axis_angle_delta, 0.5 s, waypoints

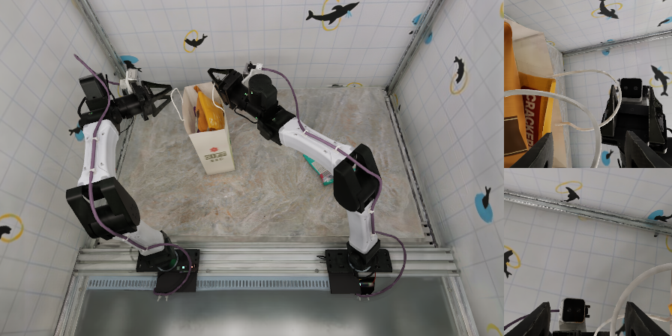R 443 132 377, 65 76 6, 17 -7 -98, 44. L 408 270 352, 55 -82 -16, -10 -26 96, 44. Camera -174 0 943, 49 3 -87, 1 -100 -3

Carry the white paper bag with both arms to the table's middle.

right position: 0.9 1.2 -1.1; rotation: -0.72 0.69 -0.02 2.8; gripper: 4.4
left position: 0.4 -1.4 0.3; rotation: 0.38 -0.85 -0.36 1.1; gripper: 4.4
